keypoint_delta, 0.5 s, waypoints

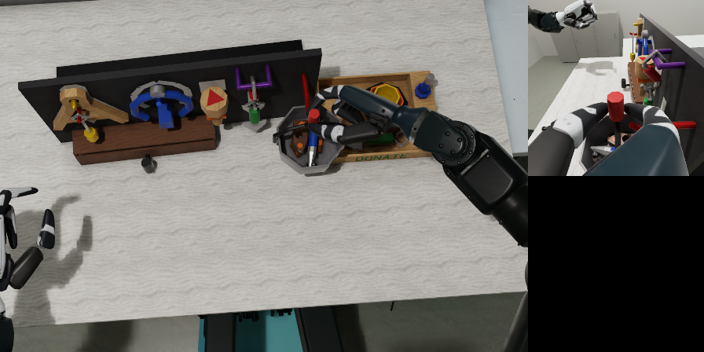R 69 1010 411, -95 27 -14, -12 6 99, 13, tips -7 77 198, 0 109 196, -12 80 139, -35 88 135, -57 99 133. L -328 988 273, 67 35 66, -40 -57 71, 29, tips -16 82 184, -7 164 173, 5 111 123, 28 117 119, 51 127 115. Camera 1231, 0 95 30, 100 0 0

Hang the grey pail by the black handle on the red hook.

R496506525497500513501498488t500500500r500500500 L500500500498497504503503496t500501500i500499500
